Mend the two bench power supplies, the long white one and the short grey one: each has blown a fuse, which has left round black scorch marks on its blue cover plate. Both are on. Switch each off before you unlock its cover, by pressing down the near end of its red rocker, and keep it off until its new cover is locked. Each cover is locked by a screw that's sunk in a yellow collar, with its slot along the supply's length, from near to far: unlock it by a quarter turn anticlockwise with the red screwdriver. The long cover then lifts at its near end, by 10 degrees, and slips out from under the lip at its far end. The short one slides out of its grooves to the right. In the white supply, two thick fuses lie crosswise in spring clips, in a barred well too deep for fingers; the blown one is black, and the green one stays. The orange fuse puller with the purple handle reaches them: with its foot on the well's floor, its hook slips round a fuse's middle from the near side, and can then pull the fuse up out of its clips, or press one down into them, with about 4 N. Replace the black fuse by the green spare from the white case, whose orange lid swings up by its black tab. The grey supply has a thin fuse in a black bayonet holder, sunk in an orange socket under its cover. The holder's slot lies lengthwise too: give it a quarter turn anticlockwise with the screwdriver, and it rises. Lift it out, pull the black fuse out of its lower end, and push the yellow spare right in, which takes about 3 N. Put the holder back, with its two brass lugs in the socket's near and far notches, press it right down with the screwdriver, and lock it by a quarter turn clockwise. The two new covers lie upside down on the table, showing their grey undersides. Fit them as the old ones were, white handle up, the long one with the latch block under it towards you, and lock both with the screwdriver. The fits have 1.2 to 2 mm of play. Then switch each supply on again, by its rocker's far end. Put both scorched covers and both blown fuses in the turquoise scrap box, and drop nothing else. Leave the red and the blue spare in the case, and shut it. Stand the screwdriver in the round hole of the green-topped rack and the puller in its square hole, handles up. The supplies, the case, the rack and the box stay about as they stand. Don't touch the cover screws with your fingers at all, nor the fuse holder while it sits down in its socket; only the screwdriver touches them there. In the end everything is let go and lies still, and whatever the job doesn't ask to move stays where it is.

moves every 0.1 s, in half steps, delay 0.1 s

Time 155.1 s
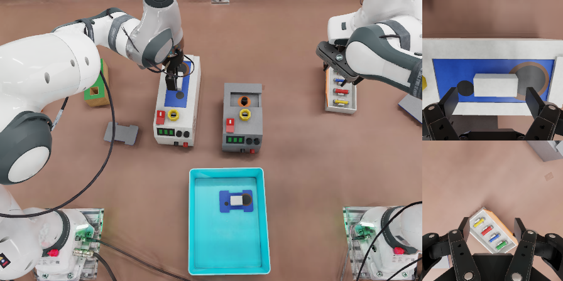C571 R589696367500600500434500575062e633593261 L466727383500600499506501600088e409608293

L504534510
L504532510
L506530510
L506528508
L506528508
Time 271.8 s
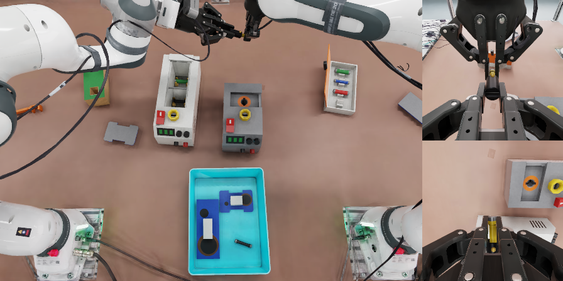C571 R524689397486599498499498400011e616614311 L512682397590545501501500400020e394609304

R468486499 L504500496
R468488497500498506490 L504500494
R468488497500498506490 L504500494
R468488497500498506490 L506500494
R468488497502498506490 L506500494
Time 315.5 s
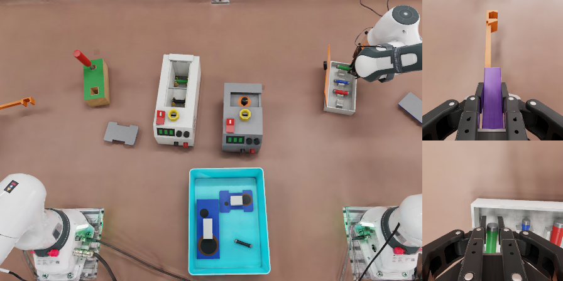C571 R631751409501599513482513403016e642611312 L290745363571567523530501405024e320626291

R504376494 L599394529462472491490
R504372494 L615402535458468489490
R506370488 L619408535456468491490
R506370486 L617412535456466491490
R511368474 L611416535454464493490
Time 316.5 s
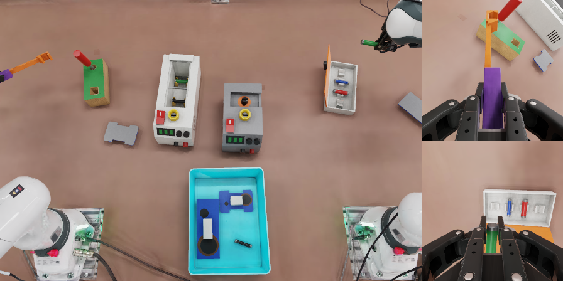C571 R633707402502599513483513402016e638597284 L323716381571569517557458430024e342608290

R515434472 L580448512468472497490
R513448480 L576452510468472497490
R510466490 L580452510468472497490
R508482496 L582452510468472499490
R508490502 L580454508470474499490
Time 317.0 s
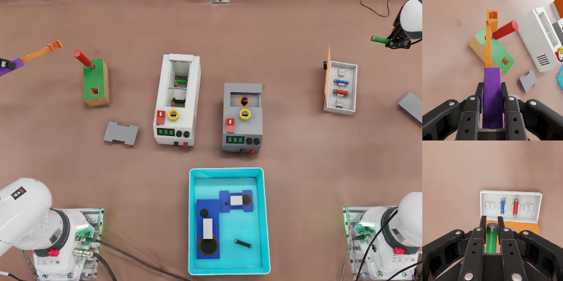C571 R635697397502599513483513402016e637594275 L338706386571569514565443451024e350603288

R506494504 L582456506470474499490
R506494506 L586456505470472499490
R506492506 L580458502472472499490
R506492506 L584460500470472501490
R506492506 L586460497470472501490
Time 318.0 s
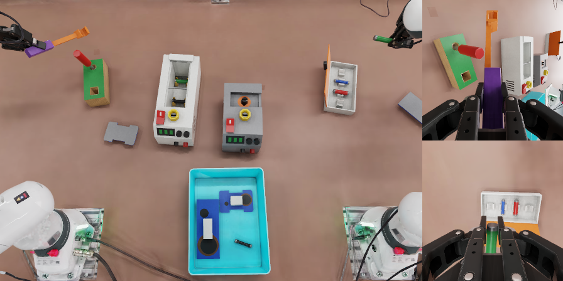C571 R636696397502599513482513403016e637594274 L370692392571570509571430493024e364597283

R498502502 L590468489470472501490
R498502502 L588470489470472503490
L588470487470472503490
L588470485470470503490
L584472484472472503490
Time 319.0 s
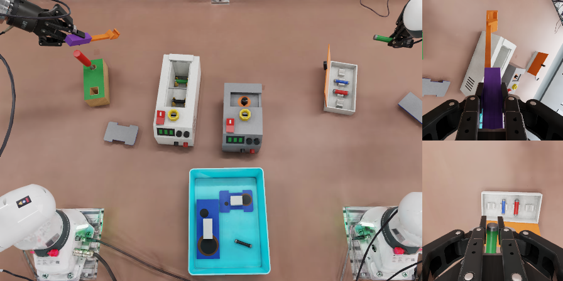C571 R636696397502599513482514403016e637594274 L404682391570571505565434539024e375595276

L571482476474472505490
L575482474472470505490
L577482472470468505490
L567484472474472505490
L569486470472470505490
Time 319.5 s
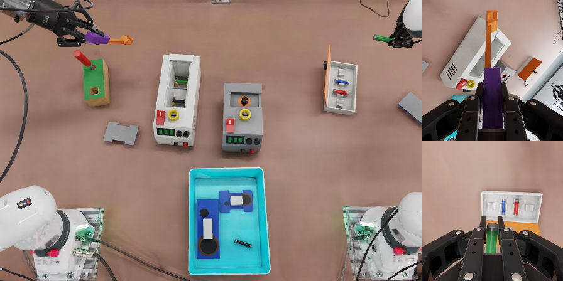C571 R636696397502599513482514403016e637594274 L420679389569572502557443559024e380594272

L573486468470468505490
L559488470474472505490
L565490466474470505490
L569490462470468505490
L555492468476472505490e519498465
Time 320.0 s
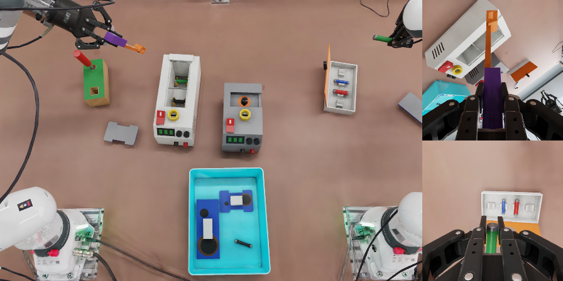C571 R636696398502599513482513403016e637594274 L434676385569572500546455577024e383594269

L559492462474470507490
L563492460470468507490
L549492463476472505490
L553492462474470505490
L559492460472468507490
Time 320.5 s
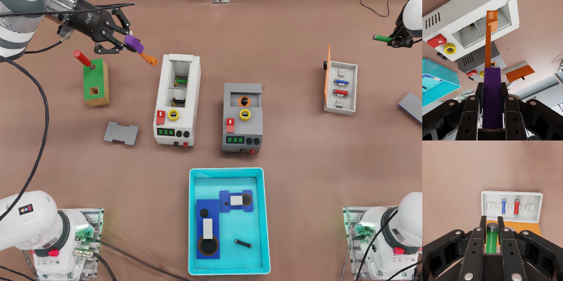C571 R636696398502599513482513403016e637594275 L446675380569573498536469588024e385593266

L549494463476472507490
L557494462474472507490
L563494460472468505490
L549496465476472505490
L549512465478472507490
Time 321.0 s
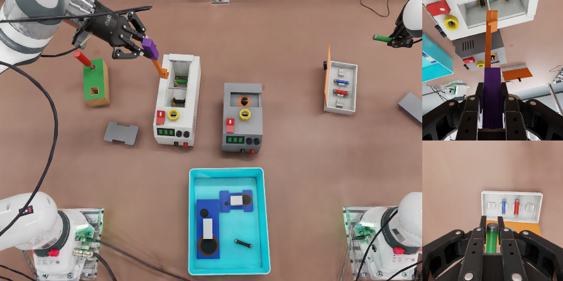C571 R636696398502599513482513403016e637594275 L460674373568573495520488597024e387593264

L543522467478474507490
L539528471480476505490
L523534479486482506490
L508536488492488504490
L500536494496490504490
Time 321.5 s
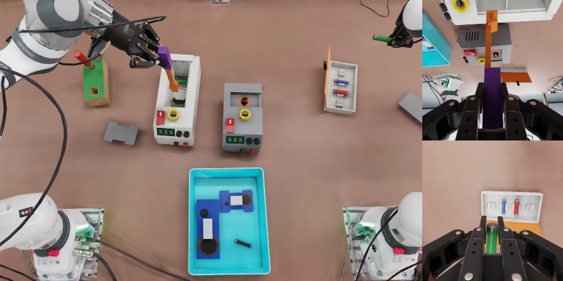C571 R636696398502599513482513403016e637594275 L467678369568573494511498599024e389594263

L498534498496492504490
L500530498498494504490
L504526498
L504524500
L504524500
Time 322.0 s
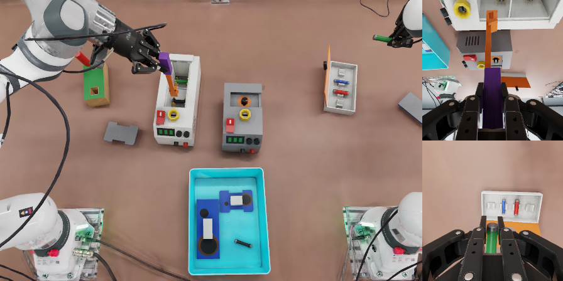C571 R636696398502599513482513402016e637594275 L466683368567574496508499600024e389594263

L504524502
L504518502
L506512502
L506508502
L504506502
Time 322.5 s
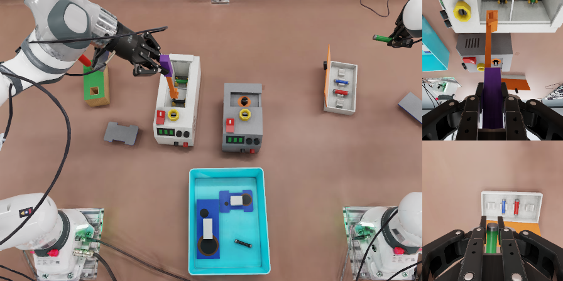C571 R636696398502599513482513402016e637594275 L466685368567574495507500600024e389594264

L504506502
L504506502
L504504500
hold
hold
hold
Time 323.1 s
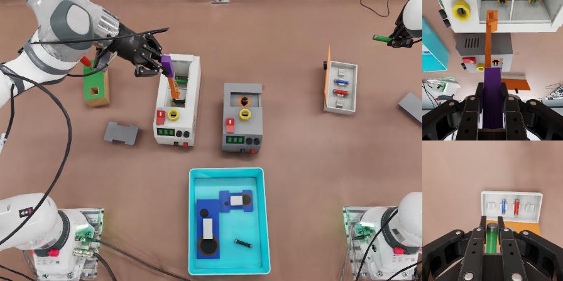C571 R636696398502599513482513402016e637594275 L467686368567575496507499600024e389594264

hold
hold
hold
hold
hold
hold
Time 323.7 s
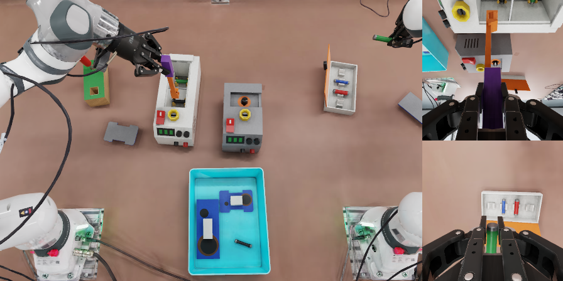C571 R636696398502599513482513402016e637594275 L467686369567575496507499600024e389594265

L500506500
L500512500
L502526500
L504538502500502502490
L504552502
L504560504
L502566504
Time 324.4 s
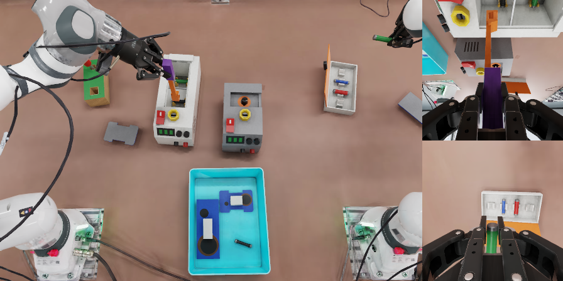C571 R636696398502599513482513402016e637594275 L467691368566575496507499600024e388594267

L502568504
L504568504
L506568502
L508560502
L508552500
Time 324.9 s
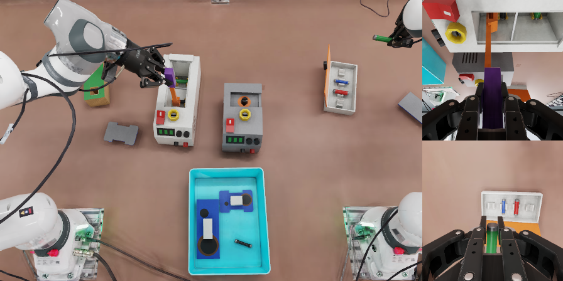C571 R636696398502599513482513402016e637594275 L466705369566575495507500600024e386595275

L508544498
L508538498
L508534498
L508532496
L508526496
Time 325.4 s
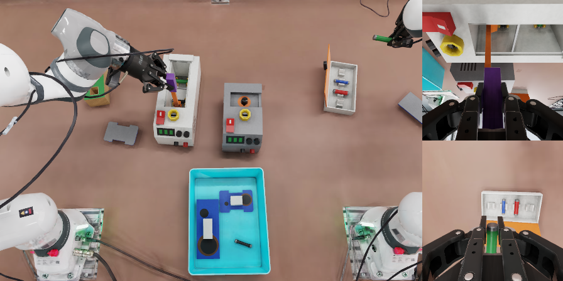C571 R636696398502599513482513402016e637594275 L466712369566575495507500600024e385596281

L506524494
L504522494
L504522494
L504522494
L506520494
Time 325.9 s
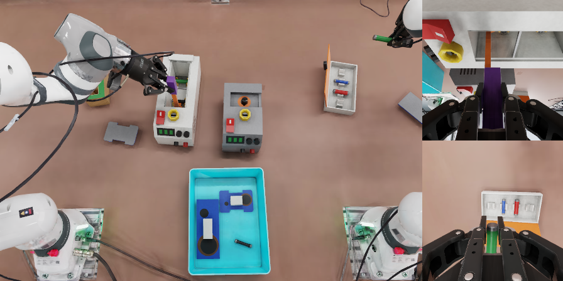C571 R636696398502599513482513402016e637594275 L466715369566575495507500600024e384597283

L506516494
L506512494
L506508494
L506508496
L506506496
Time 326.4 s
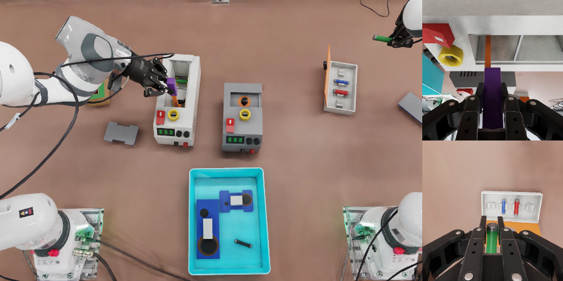C571 R636696398502599513482513402016e637594275 L466716369566575495507500600024e384597284

L506506496
L504506496
L502506496
L500506498
L498506498
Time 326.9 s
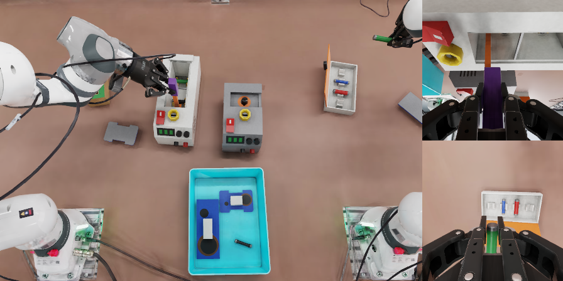C571 R636696398502599513482513402016e637594275 L467716369566575496508499600024e384597284

L498506498
L498504498
hold
L498500500
L496496500
L498496502
L498496506
L498496508
L498496512
L498496514
L497498518
L499498520
L499498524
L499498524
L499498526
L499498526
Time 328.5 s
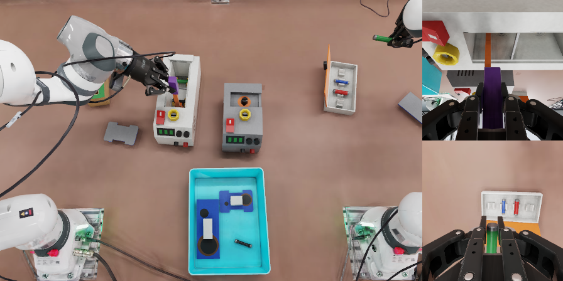C571 R636696398502599513482513403016e637594274 L467716370567574496507499600024e384598286

L499498526
L499498526
L499498526
L499498524
L497498522
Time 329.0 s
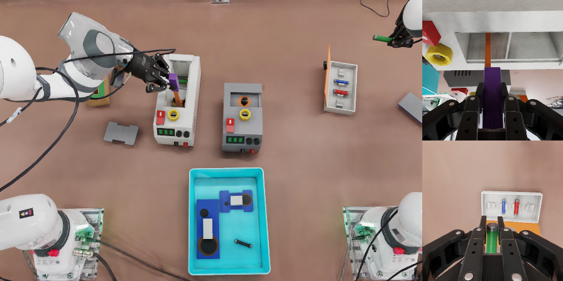C571 R636696398502599513482513403016e637594274 L467716373567574496508498600024e383599288

L497498518
L498498514
L496498512
L496498510
L496498508
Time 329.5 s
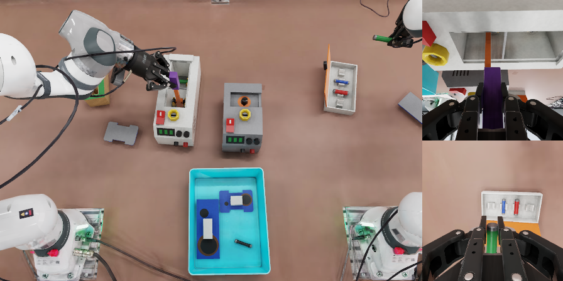C571 R636696398502599513482513403016e637594274 L467716375567574496508499600024e383599290

L498498506
hold
hold
hold
hold
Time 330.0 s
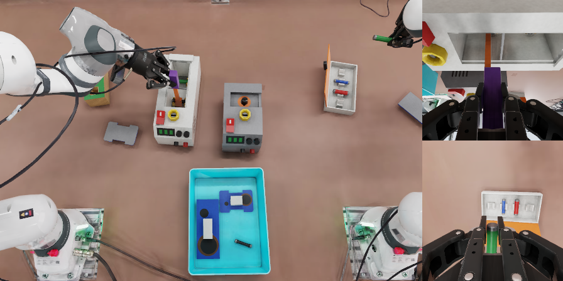C571 R636696398502599513482513403016e637594274 L467716376566575495507500600024e382600290

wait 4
L500496498
L500496498
L500492498502500498490
L500490498
L500486498
L498484496502500496490
L498480496
L496480496
L496478496
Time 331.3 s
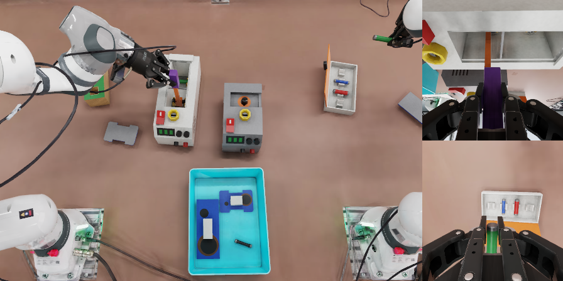C571 R636696398502599513482513403016e637594274 L467715376566575494508500600024e382600290

L494476496
L494474496
L494472494
L494470496
L494468496
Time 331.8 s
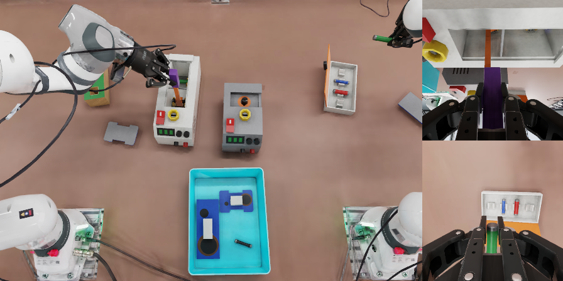C571 R636696398502599513482513403016e637594274 L467715376566574494509500600024e382599290

L494464496
L492462496
L492458494
L492456490
L490456488
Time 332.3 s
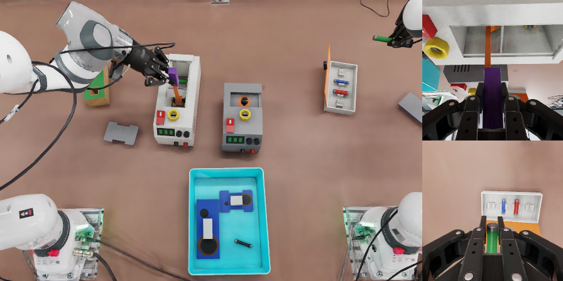C571 R636696398502599513482513403016e637594274 L467711376567574494510500600024e383598288

L490458486
L493456482500494498490
L493456480500494498490
L495454480500494498490
L493452482500492500490
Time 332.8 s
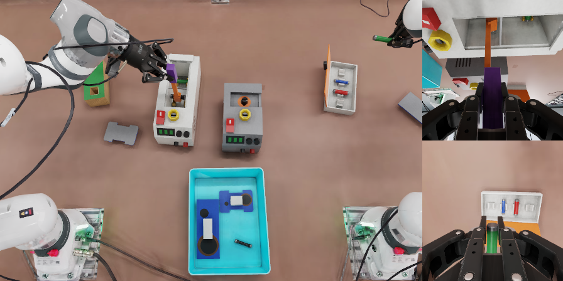C571 R636696398502599513482513403016e637594274 L467705375567574494511498599024e384597283

L493450482498492500490
L495450482498492498490
L495450482498494498490
L494450484500494498490
L496448486500492498490
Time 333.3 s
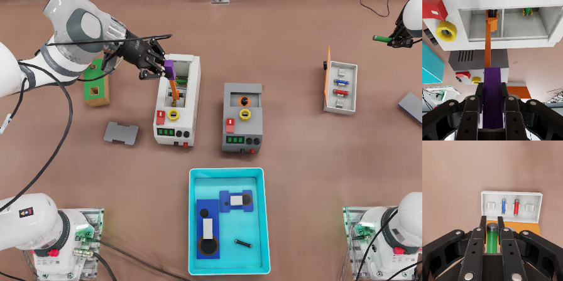C571 R636696398502599513482513403016e637594274 L466699374566575494511498599024e385595277

L496448486498492498490
L498444488498492498490
L500442490498494498490
L504440496500494498490
L504440498500494498490
